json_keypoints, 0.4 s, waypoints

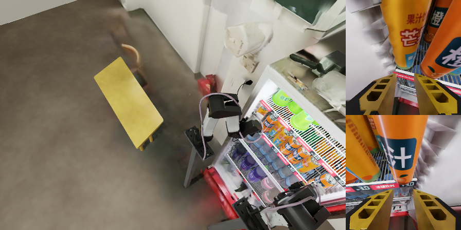R 317 -249 37, 89 -8 -45, -9 -100 1, 34. L 337 170 42, 87 23 -44, 26 -96 1, 31. Camera -349 -88 1028, 25 46 -85, 87 -49 0
{"right": {"points": [210.3, -239.1, 91.1, 319.3, -222.0, 36.6, 314.4, -276.1, 37.0]}, "left": {"points": [232.8, 142.4, 95.5, 343.5, 145.6, 42.7, 330.1, 194.9, 42.3]}}

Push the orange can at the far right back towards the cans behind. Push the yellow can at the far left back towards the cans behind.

{"right": {"points": [216.9, -239.8, 92.7, 326.8, -221.7, 40.3, 322.3, -275.9, 40.5]}, "left": {"points": [237.5, 144.8, 92.8, 348.2, 149.2, 40.2, 335.1, 197.8, 40.8]}}
